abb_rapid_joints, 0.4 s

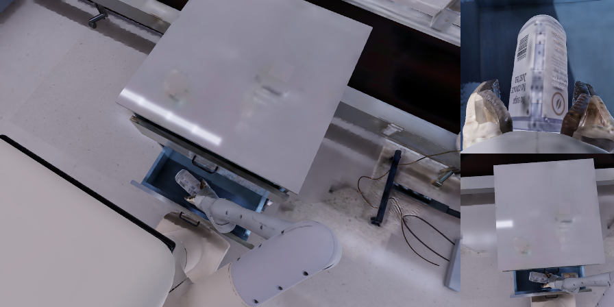R joints -27 65 67 134 43 -22 -118, 260 85 -456, 16 70 -70, 99 -14 8, 86. Camera 192 -141 657, 25 14 -96, 50 -87 0
MoveAbsJ [-26.9,65.0,66.9,134.5,42.9,-22.2,-118.1], vmax, fine, tool0;
g_MoveTo 86.5;

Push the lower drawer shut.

MoveAbsJ [-29.7,56.4,70.8,138.1,46.1,-18.4,-114.3], vmax, fine, tool0;
g_MoveTo 86.3;
